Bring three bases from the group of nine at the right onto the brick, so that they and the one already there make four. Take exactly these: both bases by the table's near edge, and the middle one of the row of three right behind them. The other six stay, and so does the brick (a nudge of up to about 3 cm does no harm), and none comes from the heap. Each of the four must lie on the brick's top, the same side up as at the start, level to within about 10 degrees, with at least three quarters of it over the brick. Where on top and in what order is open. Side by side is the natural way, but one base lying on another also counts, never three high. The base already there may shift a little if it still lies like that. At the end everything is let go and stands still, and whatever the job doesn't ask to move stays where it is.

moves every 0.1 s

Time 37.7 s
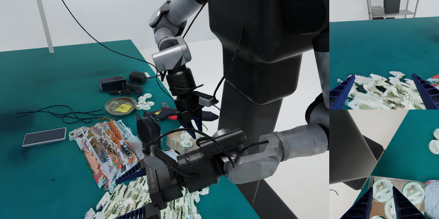C532 R528638428539587468436500423037e498562513 L470620346406529483482499598103e598581372

R500503499
R500503499
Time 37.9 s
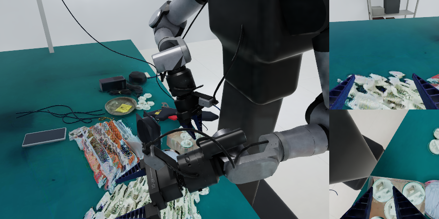C532 R528639428539587468436500423037e498562513 L470620346406529483482499598103e598581372

R501502500
hold
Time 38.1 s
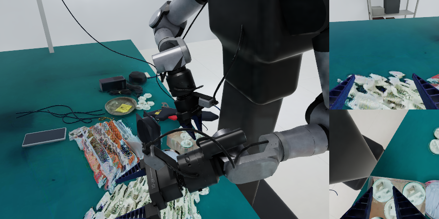C532 R528639428539587468436500423037e498562513 L470620346406529483482499598103e598581372

R500500500
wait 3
R500500500500500500515
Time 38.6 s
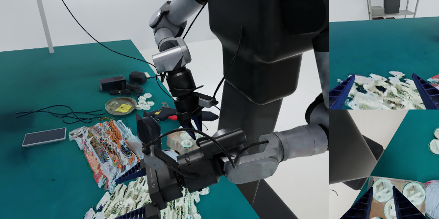C532 R528639428539587468436500423039e498562513 L470620346406529483482499598103e598581372

R500500500500500500515
R499493501500500500510
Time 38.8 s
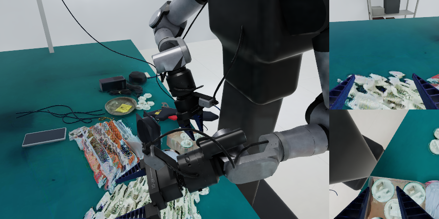C532 R528638428539586468436500423050e498562513 L470620346406529483482499598103e598581372

R497485502
R483474508
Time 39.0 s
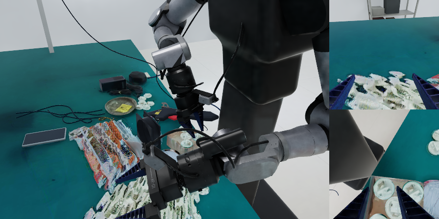C532 R528635429540586468436501423051e497560514 L470620346406529483482499598103e598581372

R472468513
R466473515
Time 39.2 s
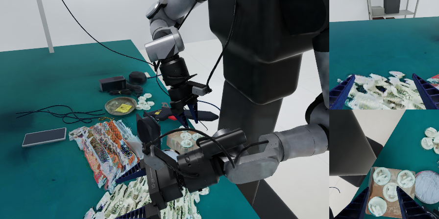C532 R523630431540586469436501423051e494556517 L470620346406529483482499598103e598581372

R468480514
R476488510
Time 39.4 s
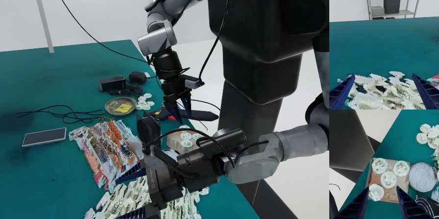C532 R516625435539586468437501423051e492550520 L470620346406529483482499598103e598581372

R483494506
R493497503e495491502
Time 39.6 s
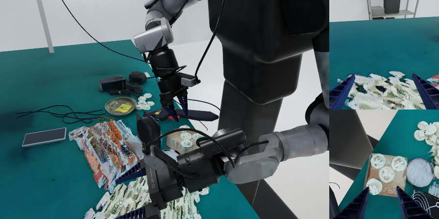C532 R514624436539586468437500423051e492549521 L470620346406529483482499598103e598581372

R496499501e496493500
hold
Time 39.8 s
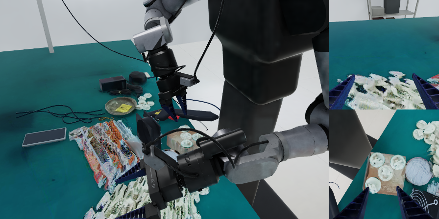C532 R513624436539586468436500423051e491547521 L470620346406529483482499598103e598581372

hold
hold
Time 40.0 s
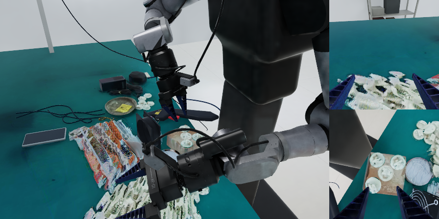C532 R513624436539586468436500423051e491547521 L470620346406529483482499598103e598581372

hold
hold
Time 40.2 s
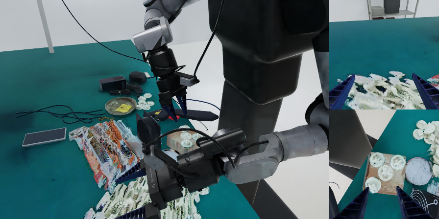C532 R513624436539587468436500423051e491547521 L470620346406529483482499598103e598581372

hold
hold
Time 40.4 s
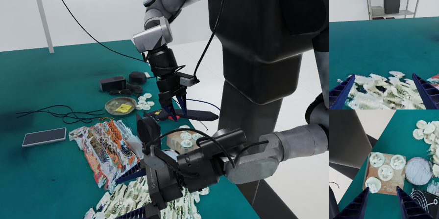C532 R513624436539587468436500423051e491547521 L470620346406529483482499598103e598581372

hold
hold
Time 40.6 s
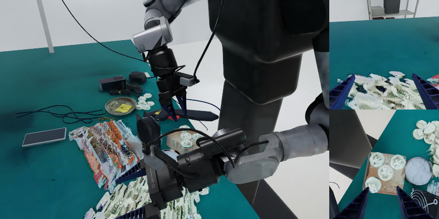C532 R513624436539587468436500423051e491547521 L470620346406529483482499598103e598581372

hold
hold
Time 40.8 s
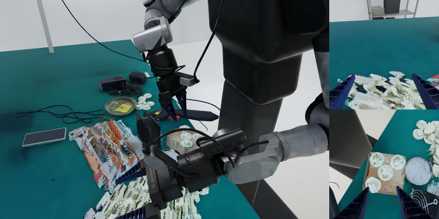C532 R513624436539587468436500423051e491547521 L470620346406529483482499598103e598581372

hold
hold
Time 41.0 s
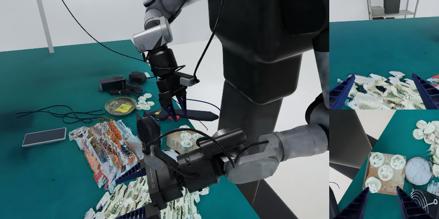C532 R513624436539587468436500423051e491547521 L470620346406529483482499598103e598581372

done
